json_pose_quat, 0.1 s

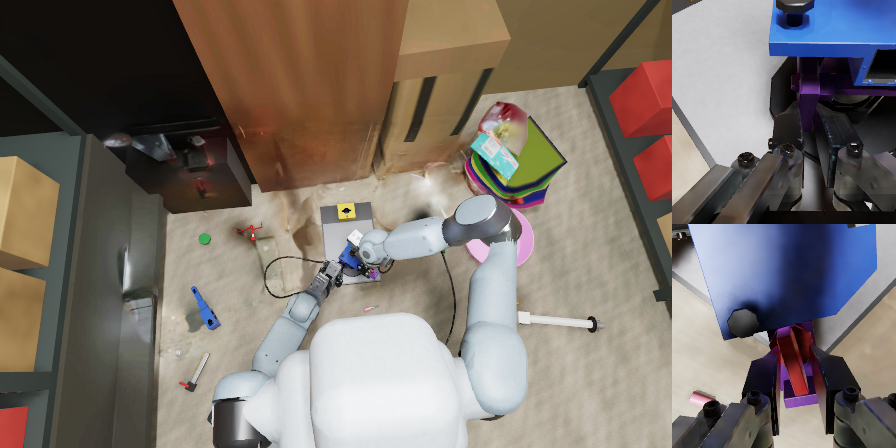R 372 -93 83, 0 0 -100, 66 -75 1, 19. L 415 -4 45, 61 -48 -63, -62 -78 0, 9. Camera 51 38 1493, 34 -2 -94, -11 -99 -1
{"right": {"position": [0.372, -0.093, 0.083], "rotation": [0.003, 0.935, 0.354, 0.001], "gripper": 0.019}, "left": {"position": [0.415, -0.004, 0.045], "rotation": [0.142, 0.852, -0.298, 0.406], "gripper": 0.009}}

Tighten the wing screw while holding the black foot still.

{"right": {"position": [0.373, -0.093, 0.090], "rotation": [0.004, 0.910, 0.415, 0.002], "gripper": 0.018}, "left": {"gripper": 0.000}}
